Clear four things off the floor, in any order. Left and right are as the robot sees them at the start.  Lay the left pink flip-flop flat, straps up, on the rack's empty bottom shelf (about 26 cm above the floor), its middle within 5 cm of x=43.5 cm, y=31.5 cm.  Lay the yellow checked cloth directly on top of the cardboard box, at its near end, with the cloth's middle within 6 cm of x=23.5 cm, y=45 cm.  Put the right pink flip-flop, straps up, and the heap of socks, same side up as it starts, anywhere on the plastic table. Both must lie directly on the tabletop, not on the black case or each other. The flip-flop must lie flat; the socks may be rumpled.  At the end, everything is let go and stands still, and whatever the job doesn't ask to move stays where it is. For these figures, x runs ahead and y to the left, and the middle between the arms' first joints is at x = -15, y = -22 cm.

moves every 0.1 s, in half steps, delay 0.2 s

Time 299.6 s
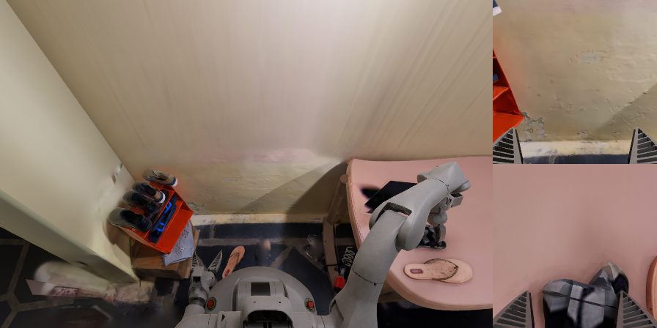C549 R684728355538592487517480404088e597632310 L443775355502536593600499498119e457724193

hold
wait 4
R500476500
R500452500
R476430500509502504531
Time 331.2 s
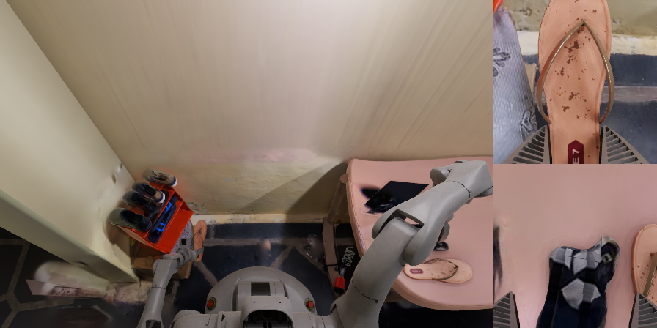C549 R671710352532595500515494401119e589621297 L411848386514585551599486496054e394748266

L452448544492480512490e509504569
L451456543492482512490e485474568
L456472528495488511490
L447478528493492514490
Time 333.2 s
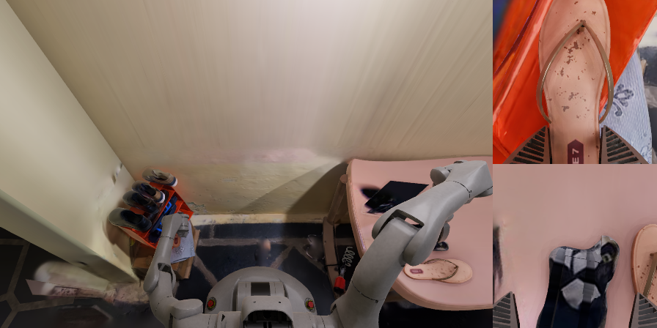C549 R671710352532595500515494401119e589621297 L377836401463591520593534516054e398732312

L495502506e497480512
L490492506
L493494505
L496498503
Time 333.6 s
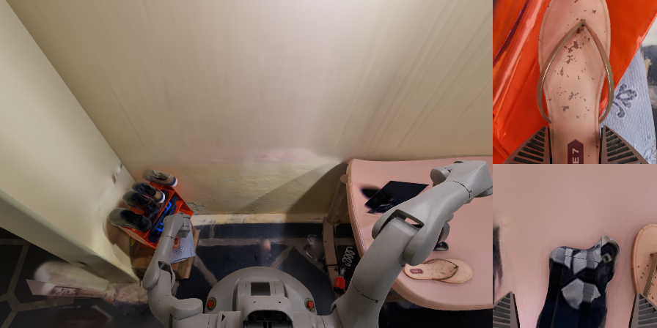C549 R671710352532595500515494401119e589621297 L376838402461590519592536517054e398730313

L498498504
L498498504
hold
hold
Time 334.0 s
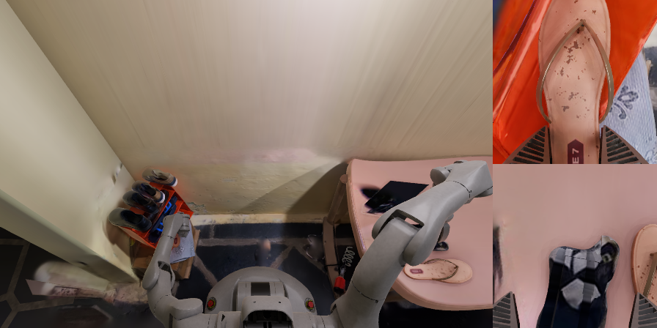C549 R671710352532595500515494401119e589621297 L376837402461590519592536517054e397730313

L500500500499500502524
L500500500499500502524
L500500500500500500522
hold
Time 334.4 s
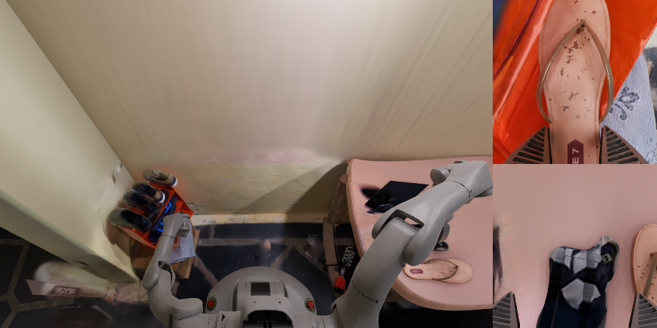C549 R671710352532595500515494401119e589621297 L376837402461590519592536517063e398730313

hold
hold
hold
L513476495501504498500
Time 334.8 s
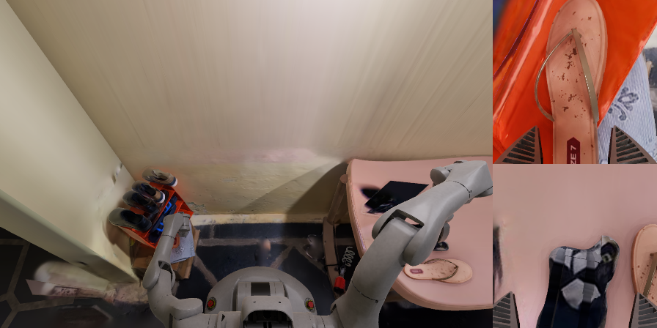C549 R671710352532595500515494401119e589621297 L376837402461590519592536517075e398730314

L530452492504508497500
L553456492506512492500
L564472491508516488500e465480461
L560480491507516486500e463468467
L526480497506508492500
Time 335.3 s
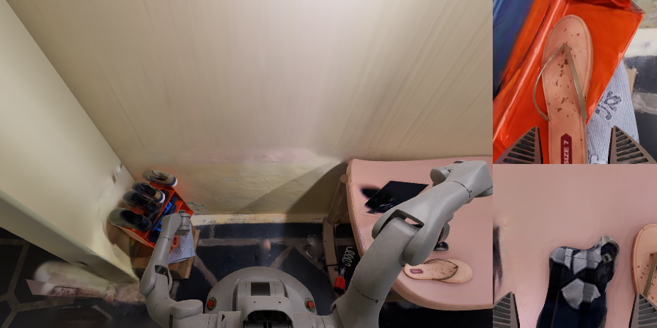C549 R671710352532595500515494401119e589621297 L384829403466591525594531513075e394731308

L524486500505506494500
L535492501506508492500e480472486
L535492501506508492500e477462487
L519486502505504494500
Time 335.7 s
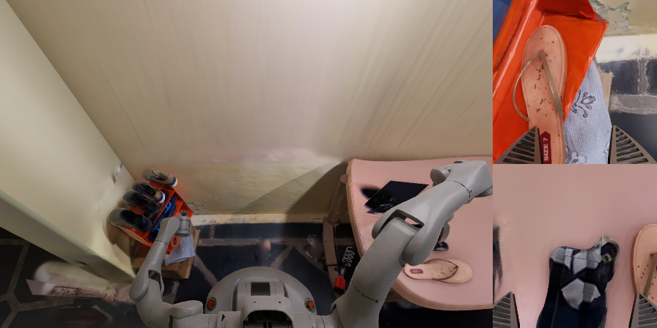C549 R671710352532595500515494401119e589621297 L392826402474591531597525508075e390726304

L515484505505504494500
L519494502503504495500
L513498500e491474500
L513496502502502496500e491470500
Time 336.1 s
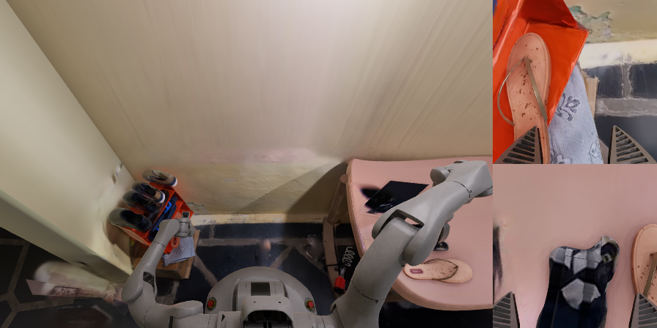C549 R671710352532595500515494401119e589621297 L396824403480591535598520505075e387721301

L508482511506502496500
L508488506
L511496501502502496500
L509498500e496486498
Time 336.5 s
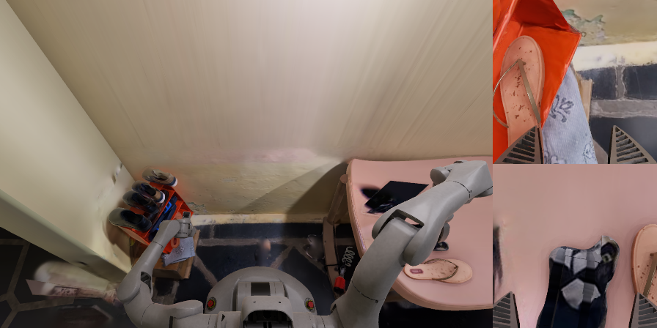C549 R671710352532595500515494401119e589621297 L398824403482591537598519503075e385718301

Le496488500
L503494504
L503496504
L504498502
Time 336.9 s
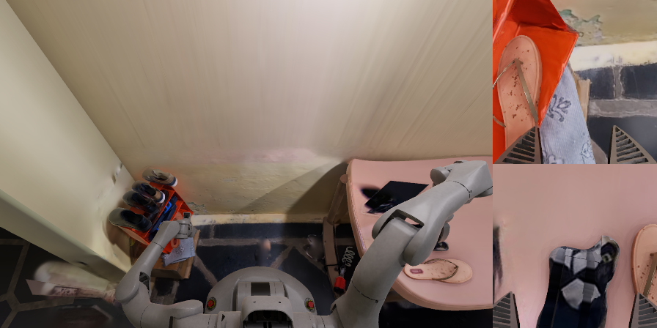C549 R671710352532595500515494401119e589621297 L399824402483591537598518503075e385717301

L504498502
L504498502
hold
hold
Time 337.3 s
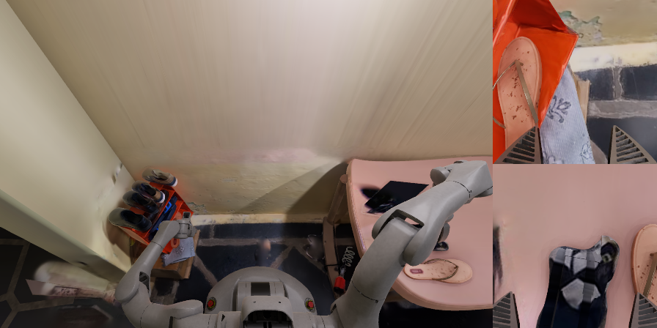C549 R671710352532595500515494401119e589621297 L400823403483591538598517503075e385716301

hold
hold
hold
hold
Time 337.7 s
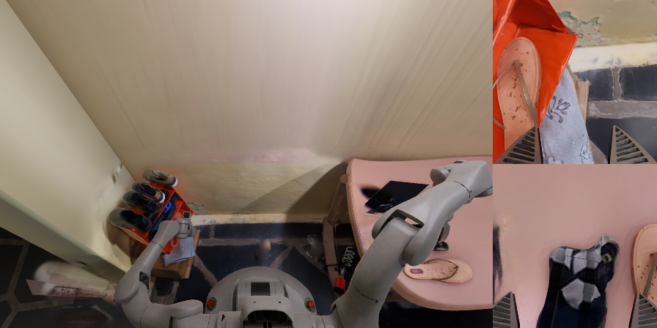C549 R671710352532595500515494401119e589621297 L400823403483591538598517503075e385716301

hold
hold
hold
hold
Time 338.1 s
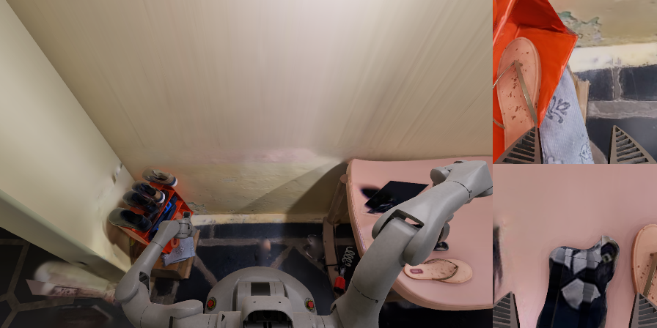C549 R671710352532595500515494401119e589621297 L400823403483591538598517503075e385716301

hold
hold
hold
hold
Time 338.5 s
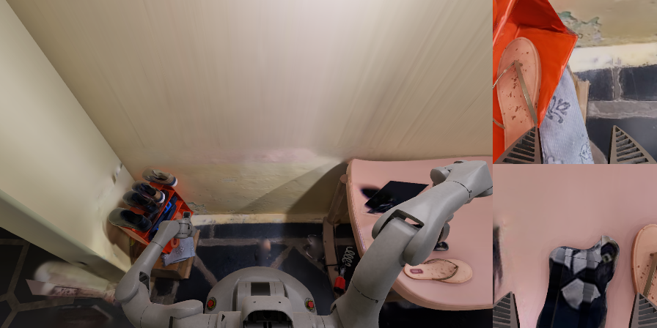C549 R671710352532595500515494401119e589621297 L400823403483591538598517503075e385716301

done
